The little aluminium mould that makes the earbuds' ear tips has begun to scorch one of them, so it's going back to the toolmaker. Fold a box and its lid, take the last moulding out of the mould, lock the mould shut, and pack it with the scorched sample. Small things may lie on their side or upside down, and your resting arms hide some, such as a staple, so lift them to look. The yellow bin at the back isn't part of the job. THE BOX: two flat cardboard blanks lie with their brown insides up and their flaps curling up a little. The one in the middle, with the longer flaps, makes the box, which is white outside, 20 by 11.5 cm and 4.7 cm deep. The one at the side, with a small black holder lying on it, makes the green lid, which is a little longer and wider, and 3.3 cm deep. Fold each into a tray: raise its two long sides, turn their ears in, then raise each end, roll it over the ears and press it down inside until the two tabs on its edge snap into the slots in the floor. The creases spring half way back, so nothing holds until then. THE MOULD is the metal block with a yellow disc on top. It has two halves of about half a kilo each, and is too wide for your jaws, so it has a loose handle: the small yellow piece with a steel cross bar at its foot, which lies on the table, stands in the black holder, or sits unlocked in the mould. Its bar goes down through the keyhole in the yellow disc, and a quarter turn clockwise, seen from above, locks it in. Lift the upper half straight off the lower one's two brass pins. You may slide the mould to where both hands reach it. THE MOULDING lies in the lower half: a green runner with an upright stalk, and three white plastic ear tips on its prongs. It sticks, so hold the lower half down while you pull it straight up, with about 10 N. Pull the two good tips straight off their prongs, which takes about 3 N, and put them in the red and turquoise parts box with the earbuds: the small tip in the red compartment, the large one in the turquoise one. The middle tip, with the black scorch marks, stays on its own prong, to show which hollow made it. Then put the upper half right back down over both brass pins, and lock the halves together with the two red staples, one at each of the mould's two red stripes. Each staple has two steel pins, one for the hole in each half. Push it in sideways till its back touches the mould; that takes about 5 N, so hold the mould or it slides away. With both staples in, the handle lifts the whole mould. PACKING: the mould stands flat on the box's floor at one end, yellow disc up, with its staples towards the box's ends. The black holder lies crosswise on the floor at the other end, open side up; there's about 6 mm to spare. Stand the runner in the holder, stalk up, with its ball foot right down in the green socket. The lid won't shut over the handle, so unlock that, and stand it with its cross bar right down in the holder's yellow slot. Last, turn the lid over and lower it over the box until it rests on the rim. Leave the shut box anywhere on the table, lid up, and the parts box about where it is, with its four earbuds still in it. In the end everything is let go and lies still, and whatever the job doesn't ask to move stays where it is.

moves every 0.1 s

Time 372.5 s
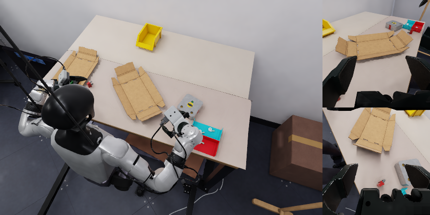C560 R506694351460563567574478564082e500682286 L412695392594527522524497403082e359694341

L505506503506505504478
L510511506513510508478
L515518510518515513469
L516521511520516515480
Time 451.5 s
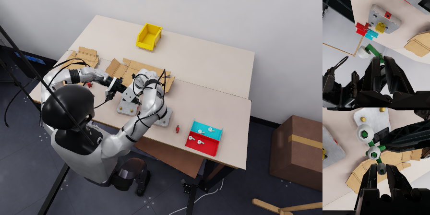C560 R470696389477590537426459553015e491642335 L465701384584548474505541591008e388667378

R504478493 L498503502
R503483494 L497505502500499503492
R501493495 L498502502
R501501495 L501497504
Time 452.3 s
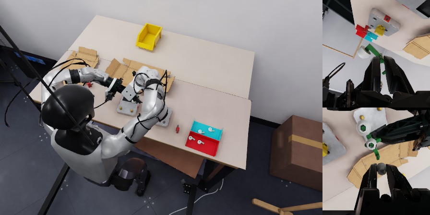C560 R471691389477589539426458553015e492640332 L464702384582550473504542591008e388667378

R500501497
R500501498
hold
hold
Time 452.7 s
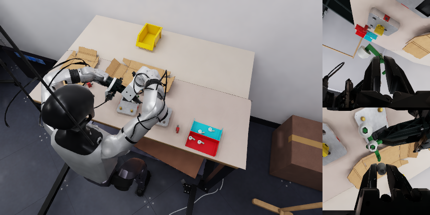C560 R471691388477589538426459553015e492640332 L464702385582550474503542591008e388667378

hold
R518507487496504496490
R537513474493507492490
R550518465490509489490
R551520463488509488490
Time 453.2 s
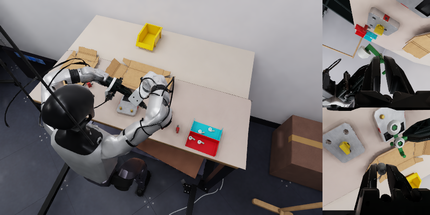C560 R483694380488593533428469562015e496640326 L464702385583550474503542591008e388667378

R551520462487509488490
R551520462487509489490e514512480
R552520462488509489490e513514482
R551519463488508488490
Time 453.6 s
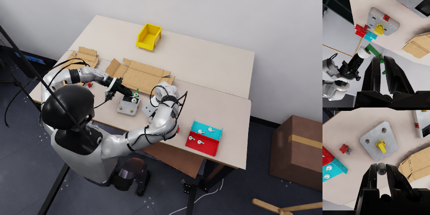C560 R501700367503598520433487573015e500643319 L464702385583550474503542591008e388667378

R552516466491503488490
R554519463490499490490
R556519461492490492490
R555518461493483493490
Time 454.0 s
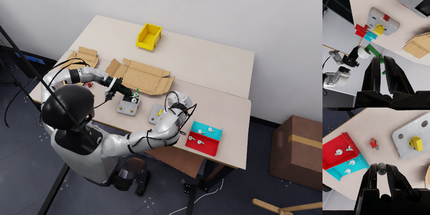C560 R518706355512599513428499570015e503647316 L464702385583550474503542591008e388667378

R555517460493479494490
R556516460493479494490
R558514459493479493490
R559513459493479492490
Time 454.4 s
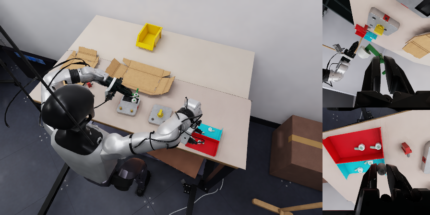C560 R534712344512599512413504549015e504652316 L464702385583550474503542591008e388667378

R560515458493478492490
R560517455491478492490
R540510469493485494490
R522501483496492495490
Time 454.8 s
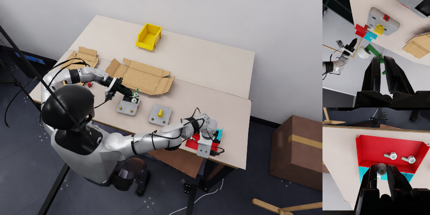C560 R550717334515598510405511528015e506657316 L464702385583550474503542591008e388667378

R509497491498498497490
R506499490497500498490
R505500491496501498490
R505500490496501498490
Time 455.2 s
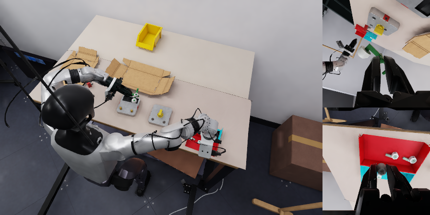C560 R551717334516598510405513527015e506657316 L464702385583550474503542591008e388667378

R504500492497501499490
R502501495
R502501496
hold
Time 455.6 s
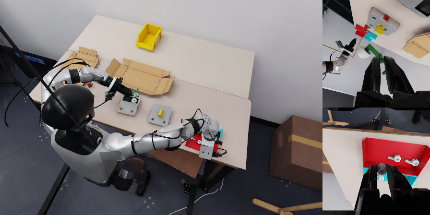C560 R552717332516598508405514528015e506657316 L464702385583550474503542591008e388667378

hold
hold
hold
R505508502503500494490
R511515504505500488490
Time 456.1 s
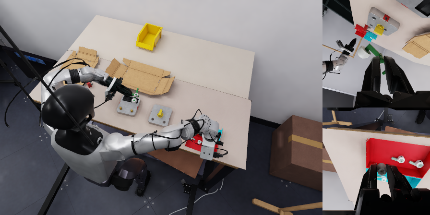C560 R553717331520598507405517527015e506658316 L464702385583550474503542591008e388667378

R508522508507499488490
R505522511507499491490
R502516510506499495490
R500512508505500498490
